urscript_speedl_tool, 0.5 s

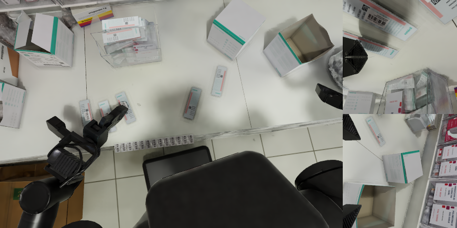R 434 495 209, -47 57 67, 81 -1 58, 103. L -173 653 140, 45 55 71, 30 -84 46, 0. Camera 695, 0 98 19, 100 0 0

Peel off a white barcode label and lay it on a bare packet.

speedl(in_tool([0.000, 0.000, 0.000, 0.00, 0.00, 0.00]), a=5) # right
rq_move(0) # right
speedl(in_tool([0.000, -0.015, 0.008, 0.00, -0.02, -0.01]), a=5) # left
rq_move(228) # left
